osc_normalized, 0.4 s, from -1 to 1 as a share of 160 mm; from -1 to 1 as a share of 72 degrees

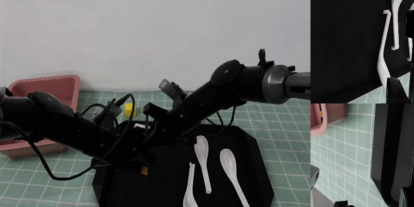R 339 46 128, 2 70 -71, -3 -71 -70, 10. L 283 57 127, 9 -71 -70, -2 -70 71, 33. Camera 8 30 529, 75 0 -66, -1 -100 -1

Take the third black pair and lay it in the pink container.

[0.001, -0.002, -0.004, 0.000, 0.000, 0.000, 1.00, 0.002, 0.002, -0.004, 0.000, -0.002, 0.001, 1.00]
